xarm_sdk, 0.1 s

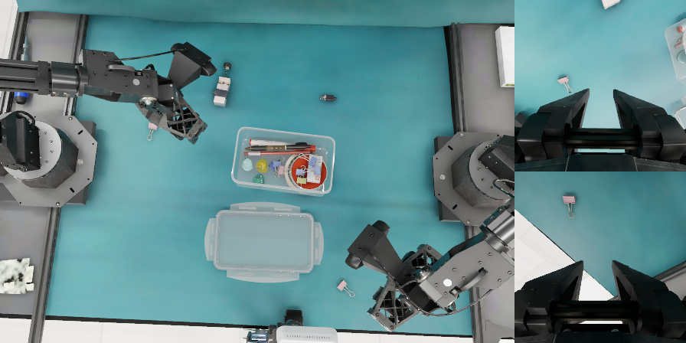R -233 -250 119, 0 -1 -100, 78 -63 1, 36. L 72 180 105, 8 -5 -100, -55 -84 0, 31. Camera -237 -1 969, 24 1 -97, 4 -100 0
right.set_servo_cartesian([-233.4, -250.3, 118.9, 179.6, 0.5, 51.1])
right.set_gripper_position(477)
left.set_servo_cartesian([71.6, 180.3, 104.8, -179.9, -5.7, -33.1])
left.set_gripper_position(410)

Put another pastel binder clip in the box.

right.set_servo_cartesian([-235.3, -213.9, 109.7, 179.8, 0.4, 51.3])
right.set_gripper_position(480)
left.set_servo_cartesian([80.3, 218.2, 100.6, -179.2, -3.2, -26.0])
left.set_gripper_position(424)
